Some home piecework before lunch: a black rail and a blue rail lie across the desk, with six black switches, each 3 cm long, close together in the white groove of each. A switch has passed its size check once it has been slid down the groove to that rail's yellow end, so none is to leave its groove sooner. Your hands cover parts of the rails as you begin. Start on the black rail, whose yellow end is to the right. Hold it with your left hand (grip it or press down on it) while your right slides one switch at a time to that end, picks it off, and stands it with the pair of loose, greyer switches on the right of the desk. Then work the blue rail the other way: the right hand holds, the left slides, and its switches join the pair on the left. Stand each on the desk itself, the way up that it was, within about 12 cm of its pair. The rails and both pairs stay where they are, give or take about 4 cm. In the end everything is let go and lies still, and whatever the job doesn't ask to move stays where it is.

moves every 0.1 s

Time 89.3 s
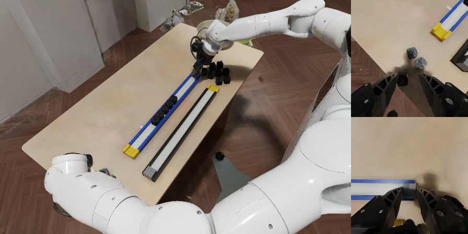C552 R525694472469593520554500584033e616603438 L436689321496595530599500516048e503602263

L515496528500511500506
L517498531500510500500
L517499531500509500500
L517498531500509500500
L517498531500509500500
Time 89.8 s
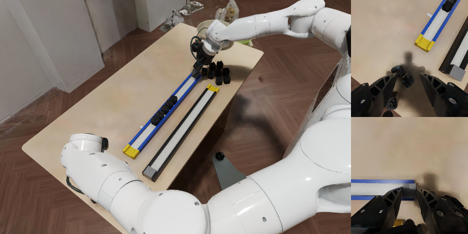C552 R525694472469593520554500584033e616603438 L443688334500595531600500500051e502602267

L518498530500509500500
L518498530500509500500
L517498530500509500500
L517498531500509500500e498507515
L517498531500509500500e498508515
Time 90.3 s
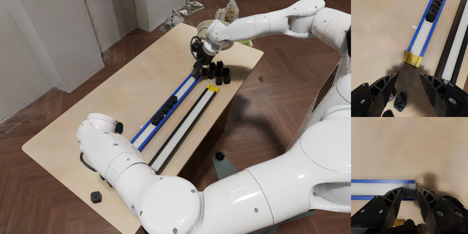C552 R525694472469593520554500584033e616603438 L452687351505595530599500483051e500604275

L519499532501509500500
L518500530500509500500
L518499530500509500500
L517498530500509500500
L516498530500509500500
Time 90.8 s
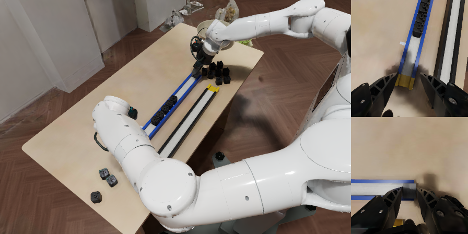C552 R525694472469593520554500584033e616603438 L462688366510595529595499468051e499606284

L516498530500508500500
L516498530500508500500
L516498530500509501500
L509498518500506501500
L508498515500505500500
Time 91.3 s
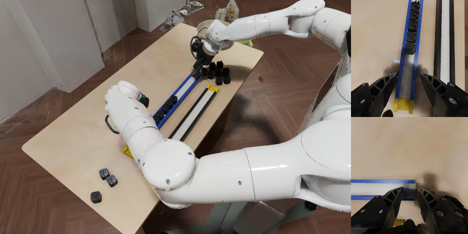C552 R525694472469593520554500584033e616603438 L469687378514595528590500456051e499606294

L507499516500505500500
L510498519500505500500
L505498510
L504498508500503501500
L504499508500503501500
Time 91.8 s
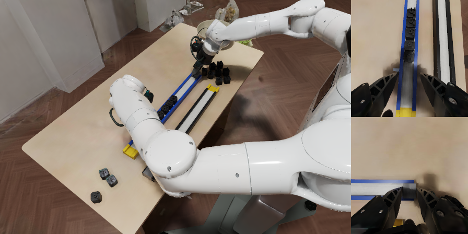C552 R525694472469593520554500584033e616603438 L473687385516595527587500450051e500606300

L505499509
L503499507500502500500
L502499507499502500500
L502498507499502500500
L503498507500503501500
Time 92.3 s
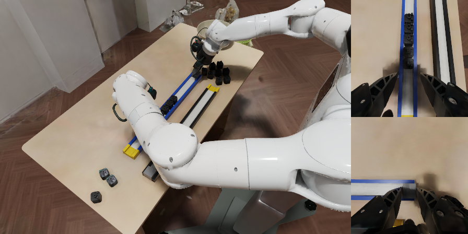C552 R525694472469593520554500584033e616603438 L475687389517595526585499447051e501606304

L502499505
L501499503
hold
L498499500
L498499500
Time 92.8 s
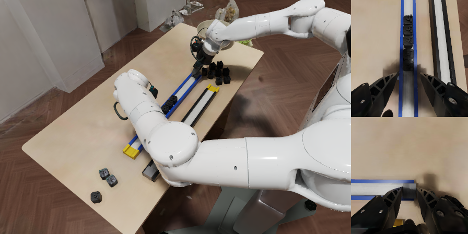C552 R525694472469593520554500584033e616603438 L476687390517595526584500446051e501606306

hold
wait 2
L503506505
L505513510
L508518511
L508519509
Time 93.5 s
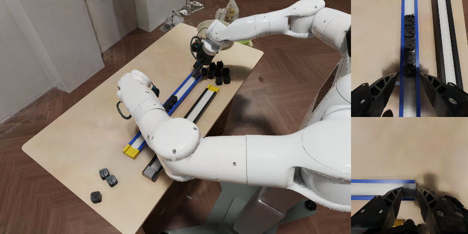C552 R525694472469593520554500584033e616603438 L477691394516595526584501446051e503608309

L506512505
L504506502
L501503500500500499472
L501502499500500499472
L501502499500499500484
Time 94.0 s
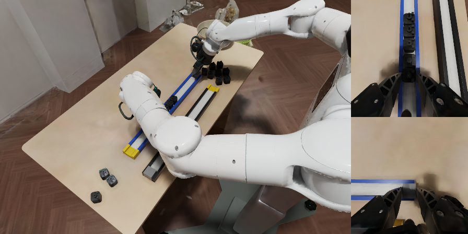C552 R525694472469593520554500584033e616603438 L478693395516595526584500446030e504609311

L501502499500499500493
L501502499500500499493
L500501499500500499493
L500500498499500500470
L499499496
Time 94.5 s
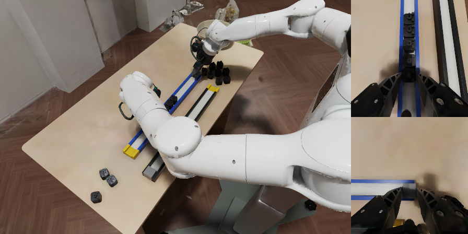C552 R525694472469593520554500584033e616603438 L478693394517595526584500446030e503609310

L492499486
L484499476
L479499469
L479499469
L480499469
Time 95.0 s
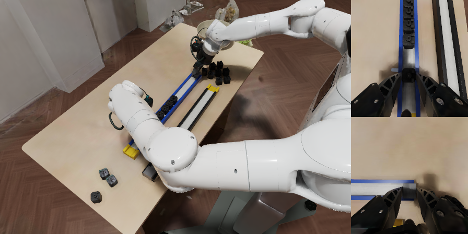C552 R525694472469593520554500584033e616603438 L471693384517595525584500446030e501608303

L480500469
L480500469
L479500468
L479500468
L479500467
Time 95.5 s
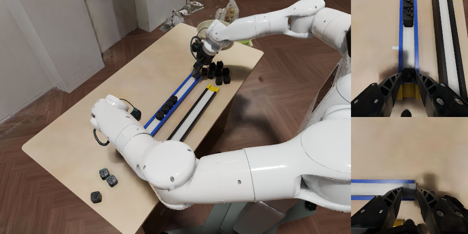C552 R525694472469593520554500584033e616603438 L462693368517595526584500445030e499607294

L481500470
L483500474
L490500485
L495494494
L499487499
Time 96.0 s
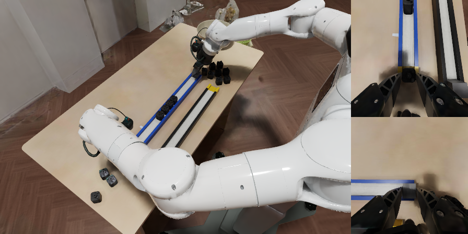C552 R525694472469593520554500584033e616603438 L456693358517595525584499446030e499606290

L498475500
L498467501
L497476503
L497489503
L498497501
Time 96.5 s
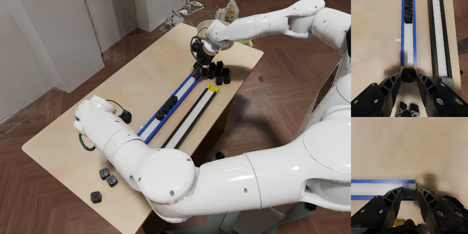C552 R525694472469593520554500584033e616603438 L456684358517595525584499446030e498602287

L498498500
L498498500
L499498501
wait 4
L501500493501496500490
L502500487501492500490
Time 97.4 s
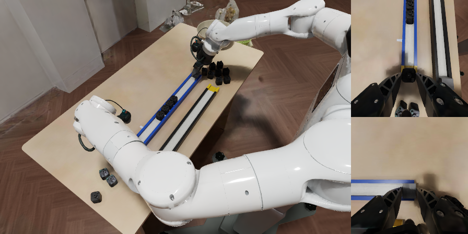C552 R525694472469593520554500584033e616603438 L455683357515595527586500449030e498602283

L504502476500486499490
L506502471499483499490
L506502466499482500490
L507502467500482500490
L507502466500482499490
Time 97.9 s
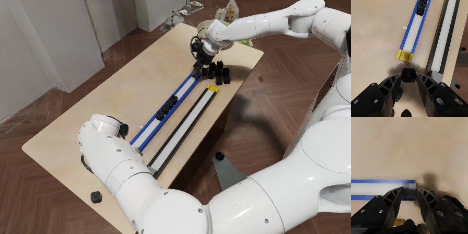C552 R525694472469593520554500584033e616603438 L457683342506595530598500478030e502601265

L507502466500482499490
L507502467500481499490
L507503467499481499490
L507505471499482500490
L506506476500482500490
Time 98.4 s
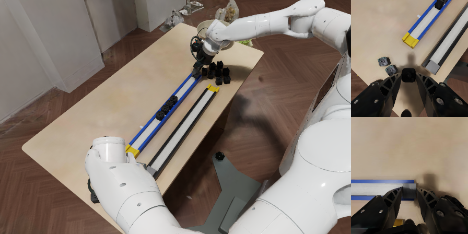C552 R525694472469593520554500584033e616603438 L458683328495595531599501513030e509599250

L507513479500488499490
L506518479499495499490
L505514487
L503514494
L502516499
